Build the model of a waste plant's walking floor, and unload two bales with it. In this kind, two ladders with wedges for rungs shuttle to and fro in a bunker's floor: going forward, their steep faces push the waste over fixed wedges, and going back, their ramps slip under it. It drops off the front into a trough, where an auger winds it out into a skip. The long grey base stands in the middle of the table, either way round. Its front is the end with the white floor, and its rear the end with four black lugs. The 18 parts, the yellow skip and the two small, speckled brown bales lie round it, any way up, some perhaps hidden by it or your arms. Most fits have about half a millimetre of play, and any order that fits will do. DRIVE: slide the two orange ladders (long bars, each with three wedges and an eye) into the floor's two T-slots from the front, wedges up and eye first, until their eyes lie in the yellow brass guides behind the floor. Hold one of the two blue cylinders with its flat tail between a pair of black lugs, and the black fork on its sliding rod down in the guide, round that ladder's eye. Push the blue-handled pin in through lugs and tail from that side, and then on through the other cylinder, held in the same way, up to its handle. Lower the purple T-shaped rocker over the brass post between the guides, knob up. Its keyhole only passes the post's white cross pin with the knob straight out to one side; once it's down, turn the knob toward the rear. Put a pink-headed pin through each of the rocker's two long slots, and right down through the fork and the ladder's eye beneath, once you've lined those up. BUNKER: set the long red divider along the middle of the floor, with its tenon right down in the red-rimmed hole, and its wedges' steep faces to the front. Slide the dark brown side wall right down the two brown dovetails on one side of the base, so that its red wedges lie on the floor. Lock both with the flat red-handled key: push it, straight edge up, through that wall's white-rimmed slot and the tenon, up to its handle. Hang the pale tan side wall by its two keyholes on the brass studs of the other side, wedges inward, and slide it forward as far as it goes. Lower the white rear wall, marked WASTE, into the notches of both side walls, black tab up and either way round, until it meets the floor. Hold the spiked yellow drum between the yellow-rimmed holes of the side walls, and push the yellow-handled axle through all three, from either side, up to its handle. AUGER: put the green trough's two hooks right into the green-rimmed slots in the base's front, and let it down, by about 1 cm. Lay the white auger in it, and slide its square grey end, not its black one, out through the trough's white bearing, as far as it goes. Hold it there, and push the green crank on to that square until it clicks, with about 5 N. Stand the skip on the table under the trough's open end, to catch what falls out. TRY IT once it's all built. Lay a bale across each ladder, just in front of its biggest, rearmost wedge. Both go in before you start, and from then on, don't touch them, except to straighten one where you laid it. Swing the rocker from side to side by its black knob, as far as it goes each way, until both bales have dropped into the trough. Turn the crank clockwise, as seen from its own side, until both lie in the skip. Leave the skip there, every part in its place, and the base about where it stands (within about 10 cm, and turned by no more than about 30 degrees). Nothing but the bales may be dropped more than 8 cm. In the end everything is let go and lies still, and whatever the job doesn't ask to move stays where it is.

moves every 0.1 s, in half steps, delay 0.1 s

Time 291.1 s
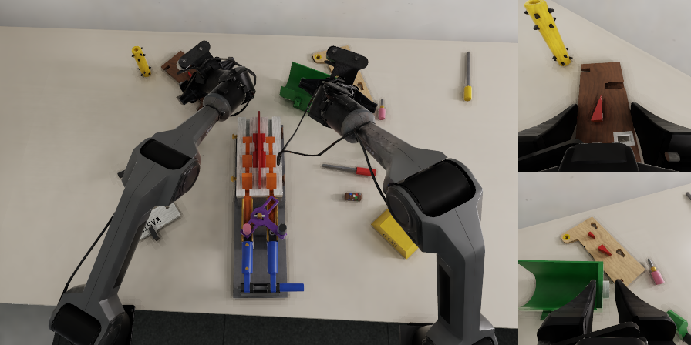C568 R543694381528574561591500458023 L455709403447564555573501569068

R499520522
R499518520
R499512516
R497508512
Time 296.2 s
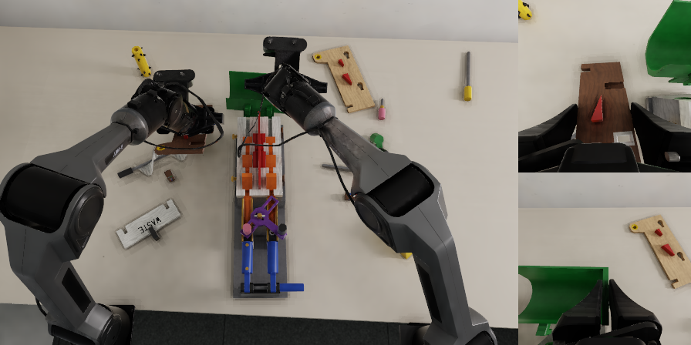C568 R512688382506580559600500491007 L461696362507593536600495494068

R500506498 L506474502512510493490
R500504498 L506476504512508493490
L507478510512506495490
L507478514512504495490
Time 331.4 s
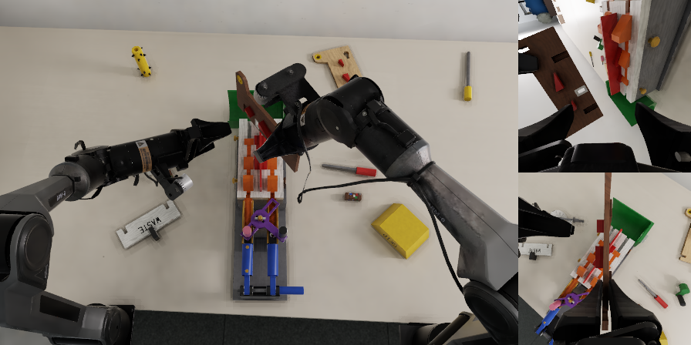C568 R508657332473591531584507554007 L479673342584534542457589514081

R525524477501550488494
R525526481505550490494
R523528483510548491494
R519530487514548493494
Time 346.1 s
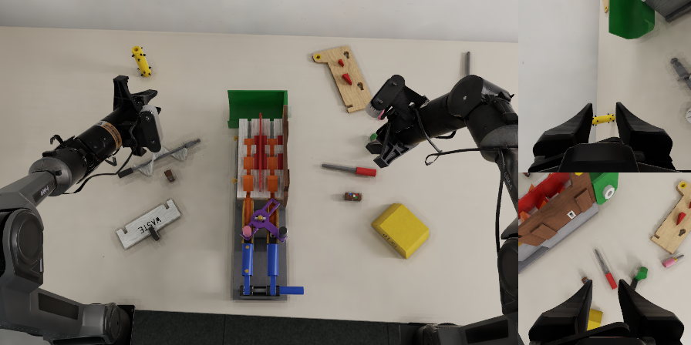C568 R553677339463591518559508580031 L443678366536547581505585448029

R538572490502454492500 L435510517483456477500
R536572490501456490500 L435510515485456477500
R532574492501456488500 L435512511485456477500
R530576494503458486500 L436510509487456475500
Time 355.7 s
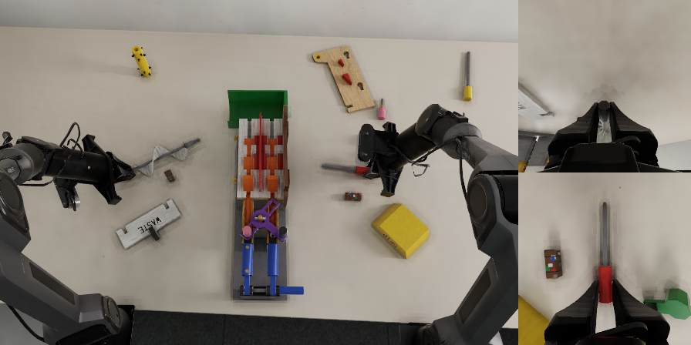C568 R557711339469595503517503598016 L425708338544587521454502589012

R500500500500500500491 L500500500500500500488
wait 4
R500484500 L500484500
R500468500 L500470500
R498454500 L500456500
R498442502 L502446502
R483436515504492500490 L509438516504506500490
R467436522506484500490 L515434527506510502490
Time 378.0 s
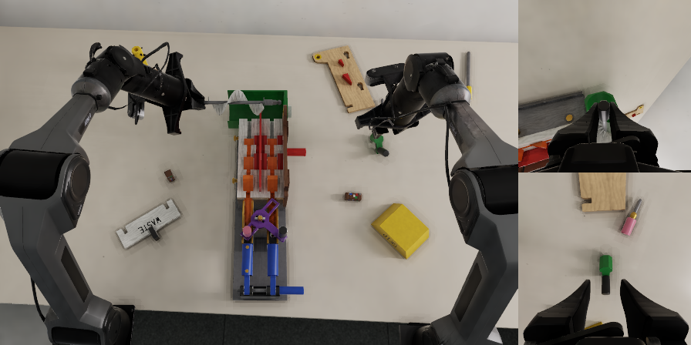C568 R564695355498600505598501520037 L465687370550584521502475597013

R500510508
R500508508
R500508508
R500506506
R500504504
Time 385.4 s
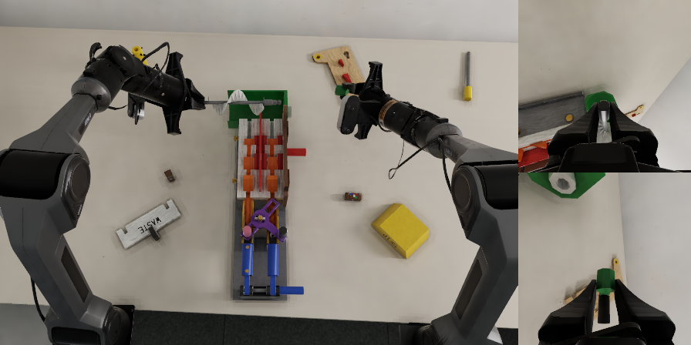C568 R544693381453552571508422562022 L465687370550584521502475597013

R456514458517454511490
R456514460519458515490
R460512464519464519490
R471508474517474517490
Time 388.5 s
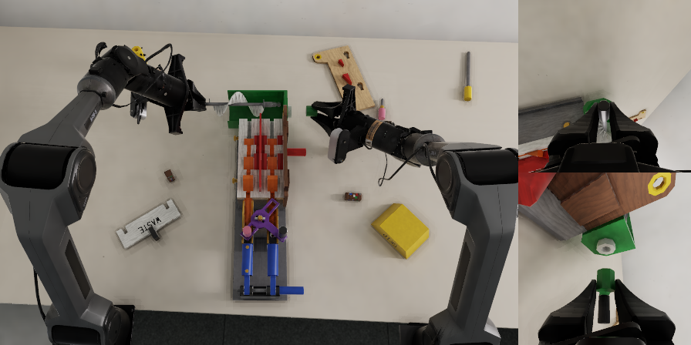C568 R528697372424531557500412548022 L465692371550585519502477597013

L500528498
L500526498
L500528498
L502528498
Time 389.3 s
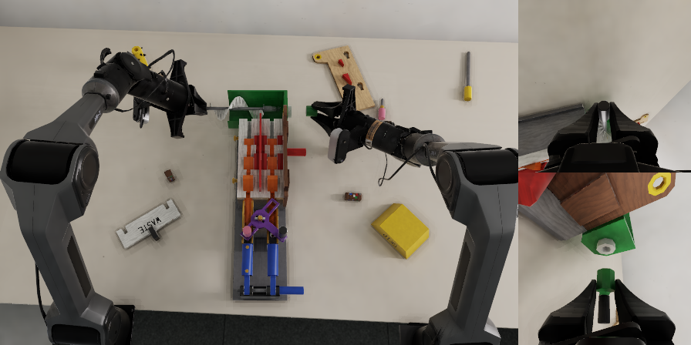C568 R528697372424531557500412548022 L465696371550585518503478597013

L502514500
L502512500
L502512498
L502510498
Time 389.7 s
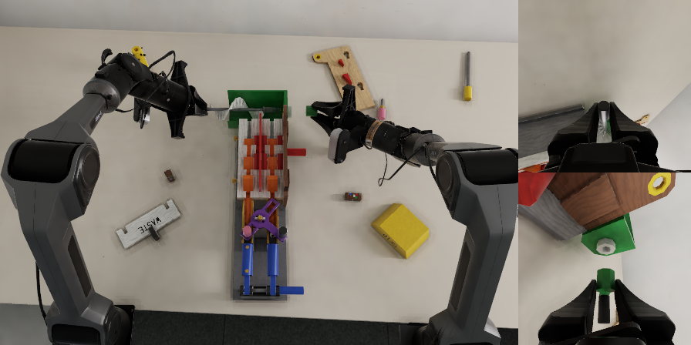C568 R528697372424531557500412548022 L465697371550585518503478597013

L500508500
L500504500
hold
hold
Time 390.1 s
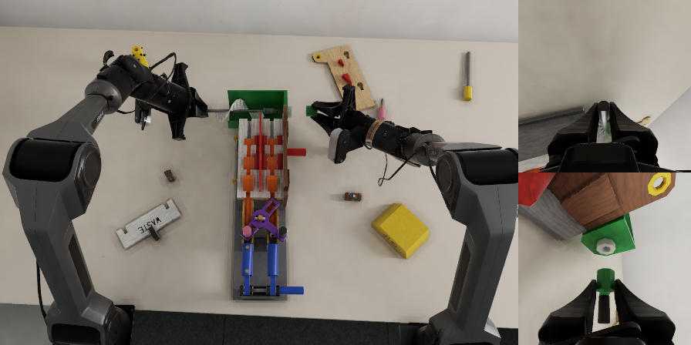C568 R528697372424531557500412548022 L465699371550585518502478598013

hold
L504498500
L508498498
L512498499
L514500499
L512498497
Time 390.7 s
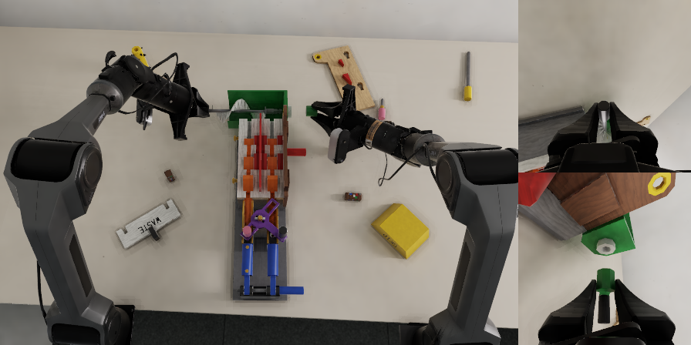C568 R528697372424531557500412548022 L466699371549585518503478597013

L512498497
L512500497
L512500497
L510500497
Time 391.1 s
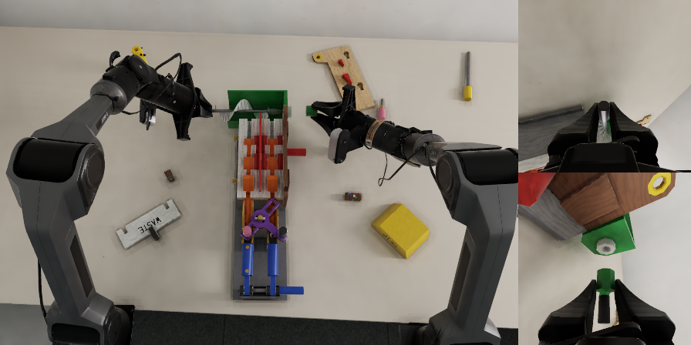C568 R528697372424531557500412548022 L468699371549585518503477597013

L506500498
hold
hold
hold
L506498500
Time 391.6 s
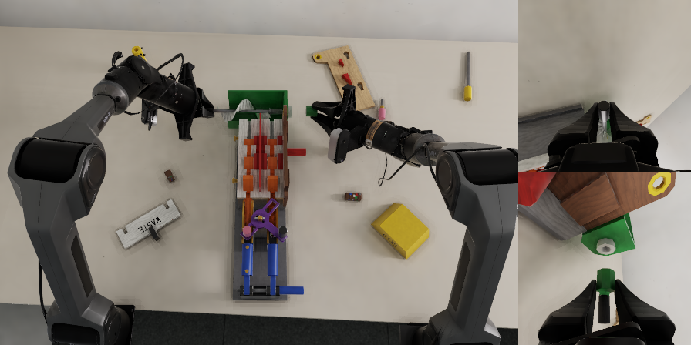C568 R528697372424531557500412548022 L469699371549585518503478597013

L512498499
L514498499
L514496501
L512496503
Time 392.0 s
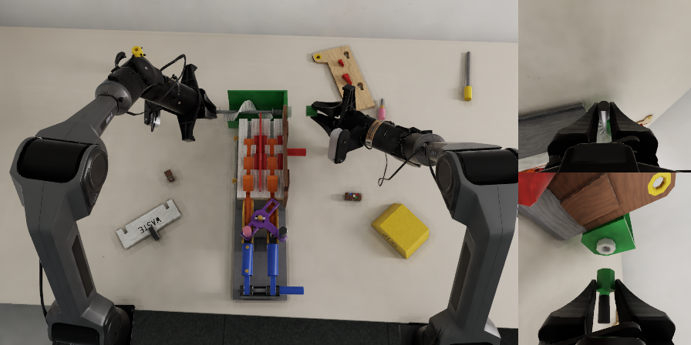C568 R528697372424531557500412548022 L470699370550585517502479598013

L510496503
L510496503
L510496503
L506496504
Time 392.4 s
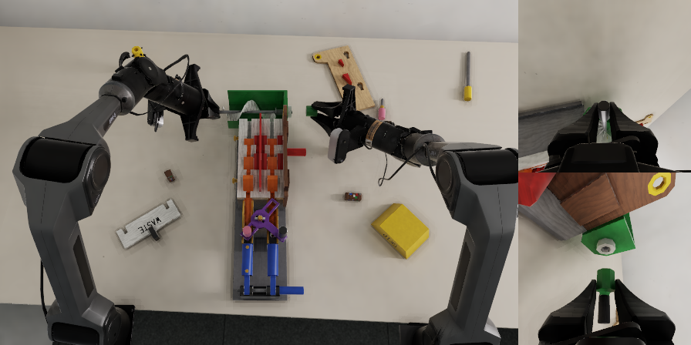C568 R528697372424531557500412548022 L472699370550585517502479598013

L504496504
L502496502
L500496504
L500496504
L500496504
hold
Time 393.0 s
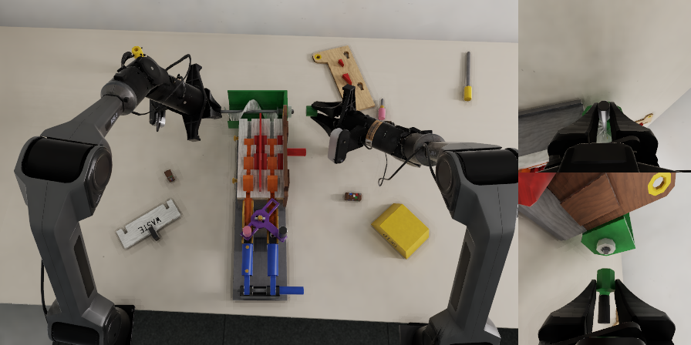C568 R528697372424531557500412548022 L473699371550585518502479598013

hold
hold
hold
hold
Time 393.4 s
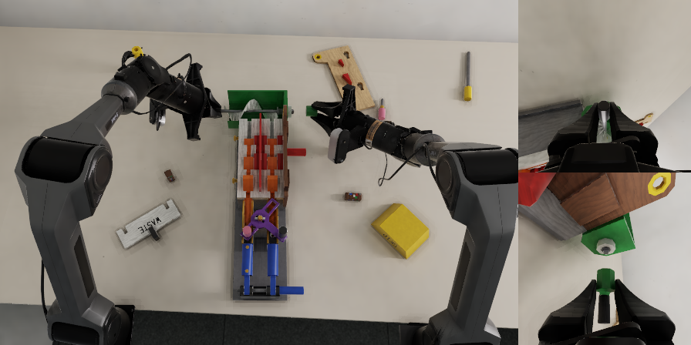C568 R528697372424531557500412548022 L473699371549585518503478598013

R496500498 L504500500
R494500498500498500490 L508500500
R492498498 L512500499
R490498499 L514500499
R488500499500498500490 L516500499502500500490
R488500499 L516500501
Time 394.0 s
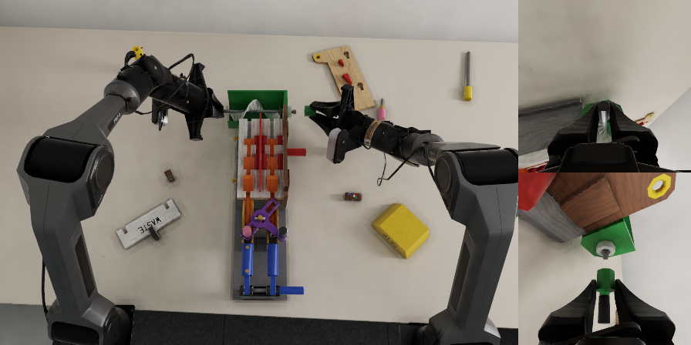C568 R526697372424531557500412548022 L474699371549585518503478598013

R492500500 L512500501
L506500500
hold
hold
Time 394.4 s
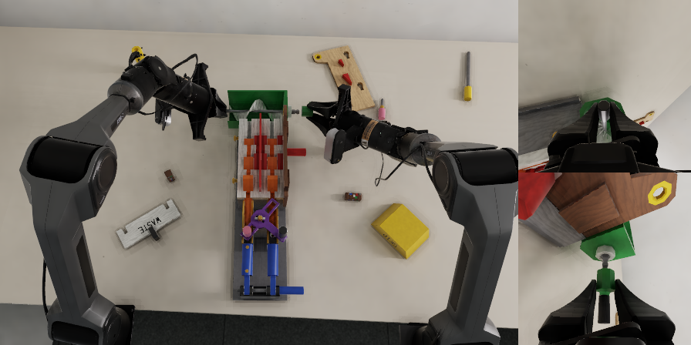C568 R525697371423531556500412548022 L476699371549585518503478597013

hold
R500502500498498500490
R498502500
R496502498
R494502494498498502490
R492502494
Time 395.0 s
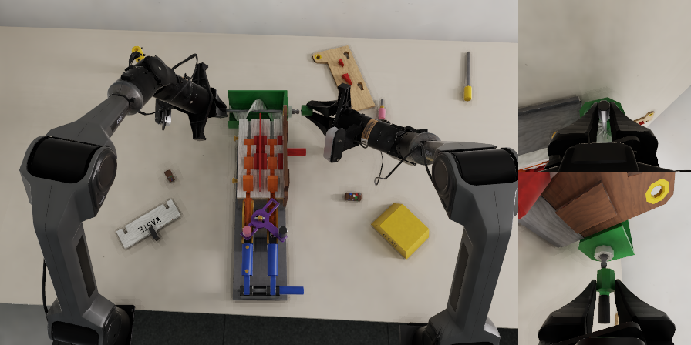C568 R525697372423531556501413549022 L476699371549585518503478597013

R490502497
R490502497
R492500498
R492498500
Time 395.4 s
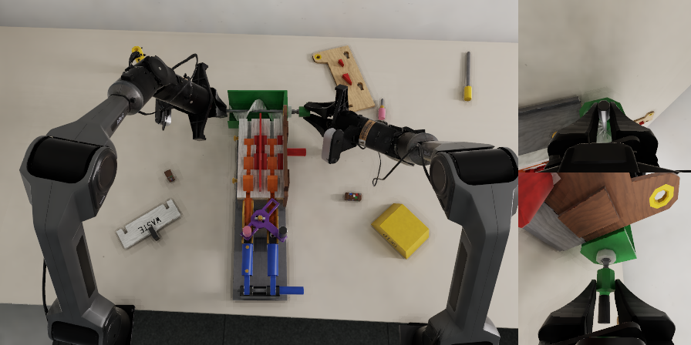C568 R523697371422531555500413549022 L476699371549585518503477597013

R494498500
R496500500
hold
hold
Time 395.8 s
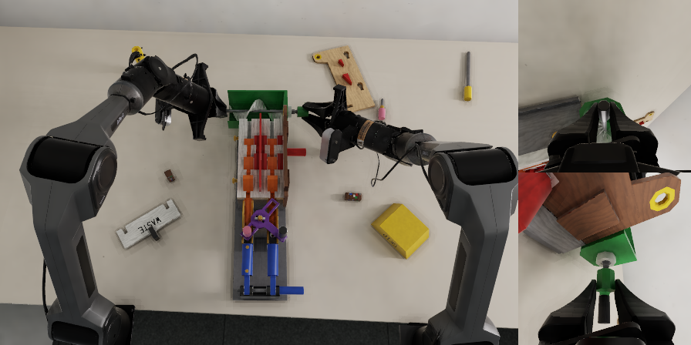C568 R523697371422530555501413549022 L476699371549585518503477597013

hold
R494498500
R492498500
R488500501 L502500498
R488498501 L504500498
R488498499 L508500498
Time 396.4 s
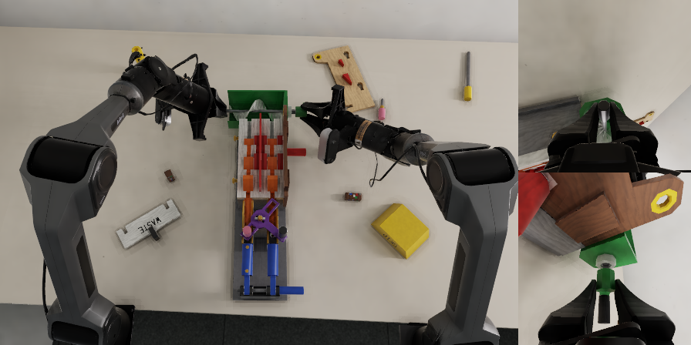C568 R521697371422530555501413549022 L476699371549585518503477597013

R486498499 L510500497
R484498499 L514500497
R484500499 L516500497
R484498499 L520500497
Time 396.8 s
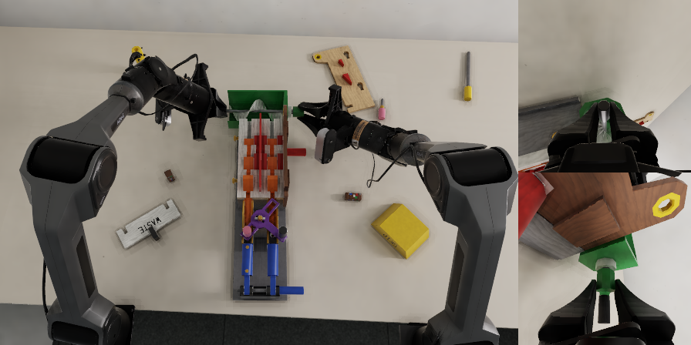C568 R520697371423531555501413550022 L476699371549585519503477597013

R484498499 L522500495
R486498497 L522498495
R486498497 L520498495
R486498497 L522498495
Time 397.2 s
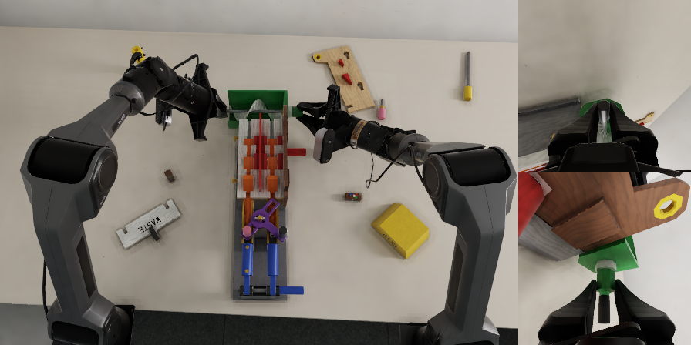C568 R519697371423531556501413550022 L476699371548586519503477597013

R486498497 L522498497
R486498497 L520498497
R486498497 L520498497
R486498497 L522498497
R486498497 L522498497
R486498497 L520498497
R486498497 L520498497
R486498497 L520498497
R486498497 L520498497
R486498497 L520498497
R490498499502498500514 L514496497500500498514
R494498498500498500514 L508496498500500498514
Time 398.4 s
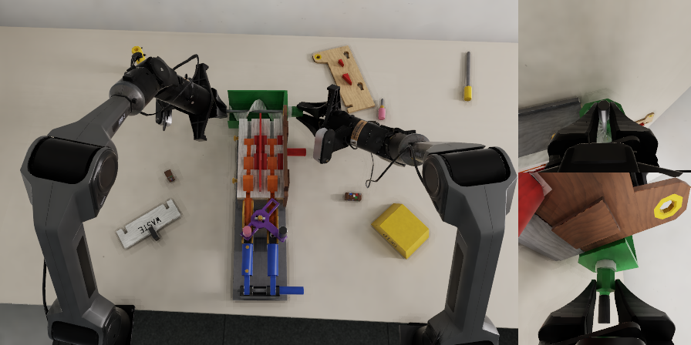C568 R519697371423531556501413550023 L476699371548586519502477597013

R496498498500500500510 L502496500500500498511
R504500500 L484498503
R506502500 L476500505
R506502500 L476500505
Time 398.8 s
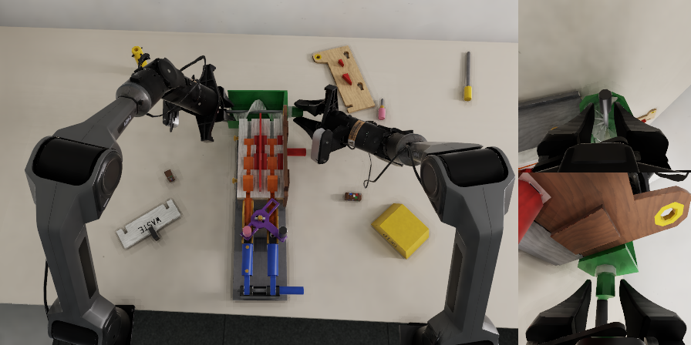C568 R518697371422530555501413549034 L480699370549585519503477597025

R506500500 L478500505
R504502500 L478500503
R506502500 L478500503
R504500500 L482500503
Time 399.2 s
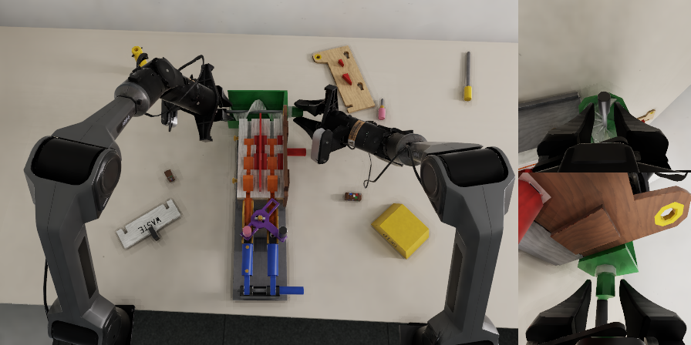C568 R518697371422530555501413549034 L479699371549585519502477597025

R504500500 L490500499
R504502500 L496500498
R504502500
hold
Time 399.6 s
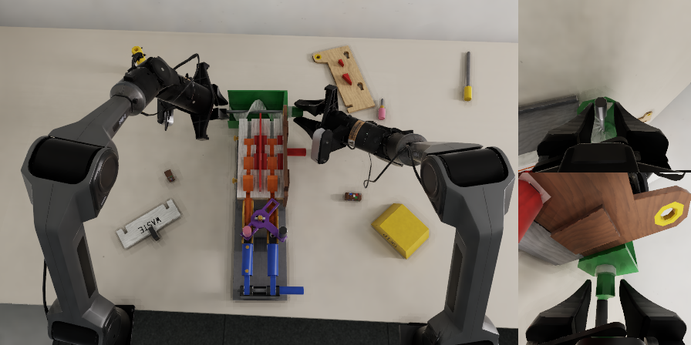C568 R518697371422530555501413549034 L477699372549585520501477597025

hold
hold
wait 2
R514494491 L498498502500500500506
R525490485 L496496504502498500506
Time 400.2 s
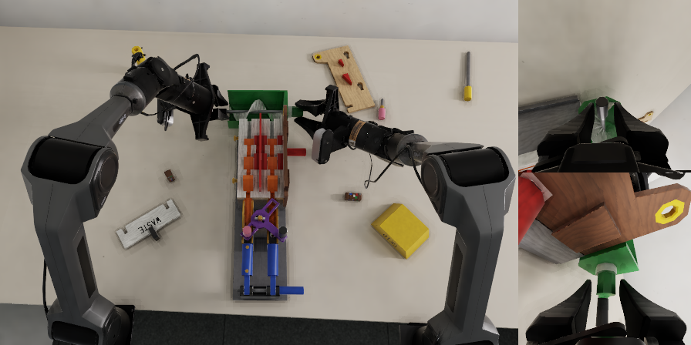C568 R519697371423531555501413550034 L477699371549585519502477597026

R535484478 L496496504
R533476474 L498498504
R537468480502506504500
R542464490500514508500
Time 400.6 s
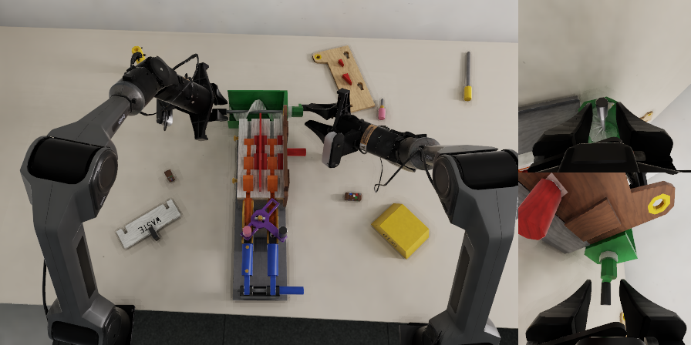C568 R525697368424532557502414551034 L476698371549585519502477597030

R544464508497526510500 L492484498
R547462524495536514500 L484472495
R546464532491542517500 L477462491
R548470534489546517500 L475460489
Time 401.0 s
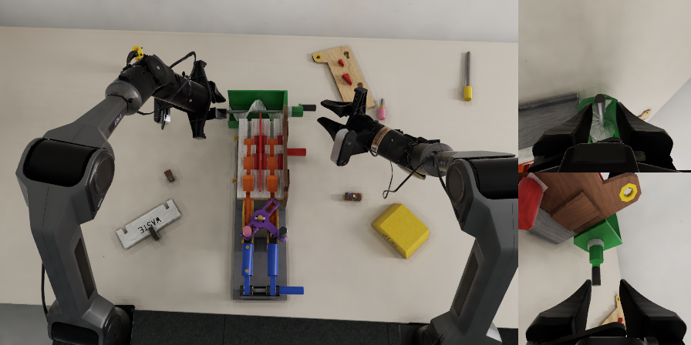C568 R532692369432530567513416552034 L475695371549585521501476597030

R550476531487546519500 L485460479496504500500
R546478528487544519500 L494458470496506500500
R539482520487538519500 L518458455494512502500
R533486514487534519500 L535458444494516502500
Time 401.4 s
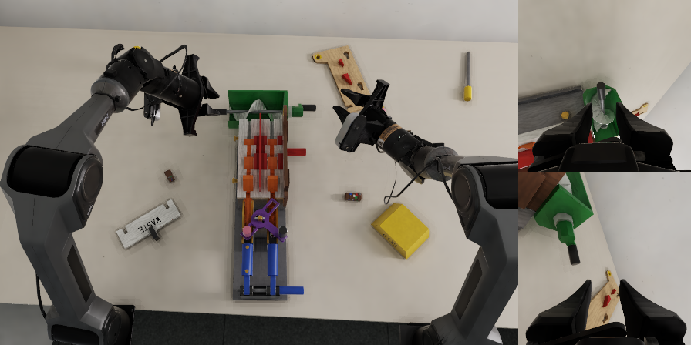C568 R542689374449530581534421551034 L473688369550584520503475597030

R524488509489528517500 L541464444494516502500
R520490505491526515500 L549468437494518502500
R520490505491524515500 L551470433494518504500
R520490503491524515500 L552470429494520504500
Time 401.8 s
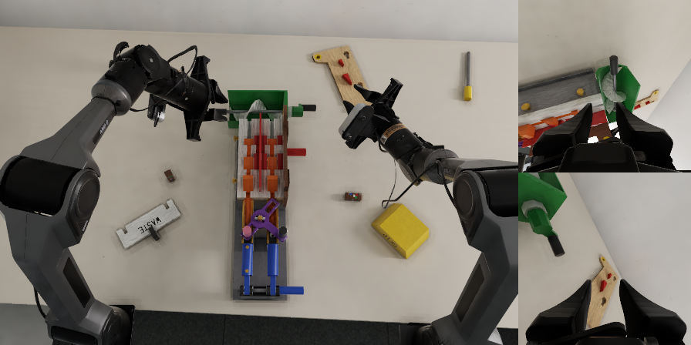C568 R548688376462532587549428549034 L479681360551585514513476596030

R512492501495516512500 L537480448496514504500
R510492499495516512500 L535480446496514504500
R512492499493518514500 L537480440496516506500
R516492499491522517500 L544474428494520506500
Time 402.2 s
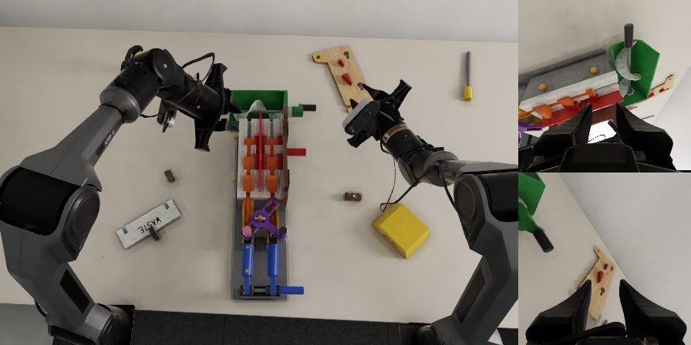C568 R552688376470534589559433545034 L486677352550586509522477595030

R510492499495516512500 L533482444494514504500
R510496497495516512500 L529482442496514504500
R510496495493518514500 L531482436496516506500
R514496493491522517500 L536478424496520506500
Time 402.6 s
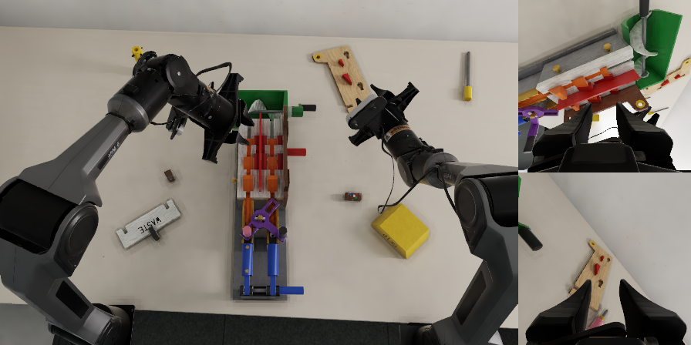C568 R556689376478537591568439541034 L491672342549587503531479593030

R508494496493516514500 L527484440496514504500
R508496494495516514500 L525486439496514506500
R510498491493518516500 L524486433498516506500
R511500489491520519500 L528482420498518508500
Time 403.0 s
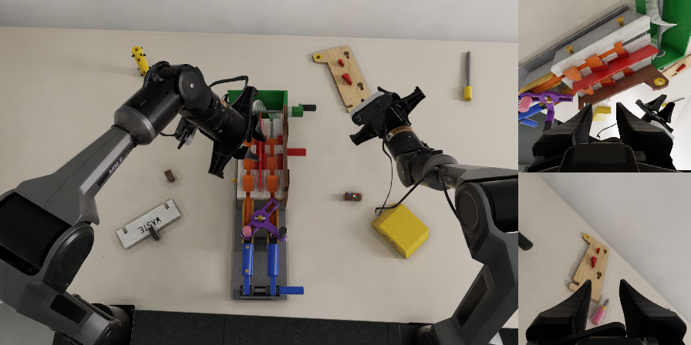C568 R559689375486540591576446535034 L496669332547588498541480589030

R506498494495516514500 L521486439498514506500
R506498492495516514500 L517488437498514506500
R505500490493516516500 L516490429498516508500
R509502487491520519500 L518488417498518508500
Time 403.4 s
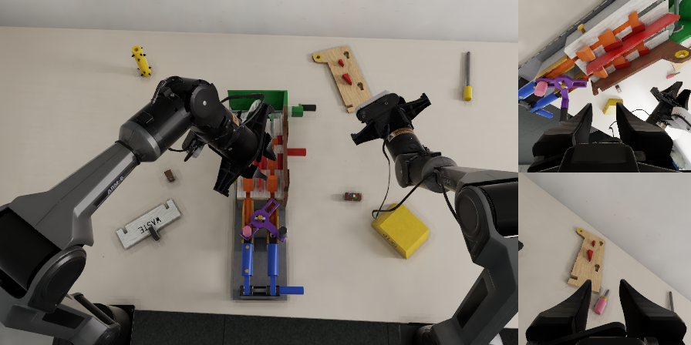C568 R562690373493543590584454529034 L500666322545589494549481585030

R504500492495514514500 L513490437498514506500
R501500490495516516500 L509498435496514508500
R503502488493518518500 L508506427497516510500
R503504486491518519500 L508508421497518510500
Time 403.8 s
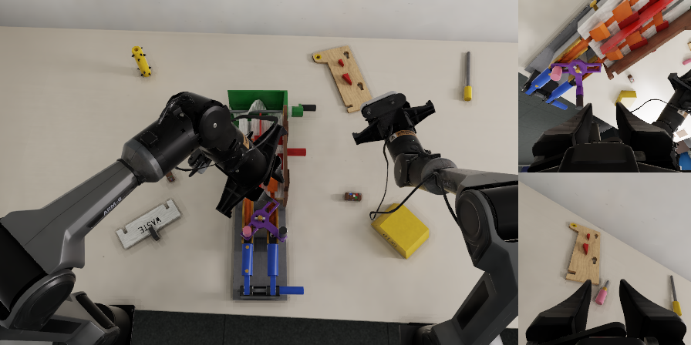C568 R565692371499547588590462521034 L502664311541590490558482579030

R507508480489524525500 L506524434495514510500
R507512476488528529500 L505540450493510510500
R505516474486530533500 L502534470494504508500
R503518472486532535500 L503522486
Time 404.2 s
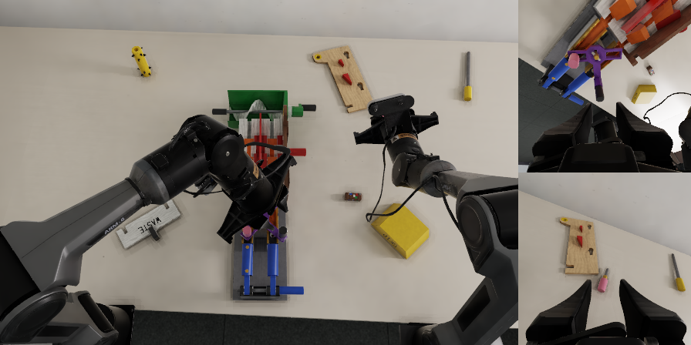C568 R567694368506553584596475509034 L503667300536592484566488574030

R499522474486532535500 L506512498
R495522478488528533500 L504508502
R493514486491520524500 L504508504
R492510498497512514500 L504508502
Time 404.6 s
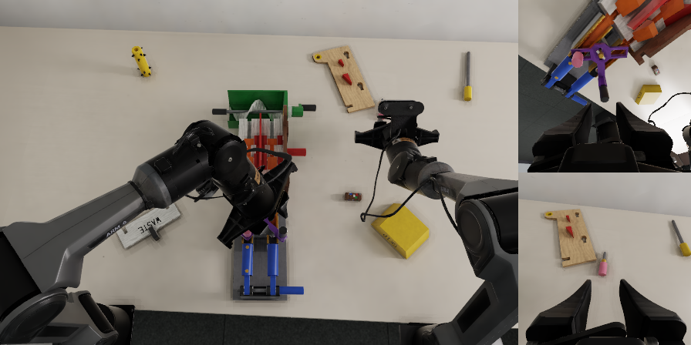C568 R569698363511561578599492492034 L503668299535592483566489574030

R490508509498504508500 L504508502
R491508515500502506500 L502506502
R491510519 L502504502
R489512521500500504500
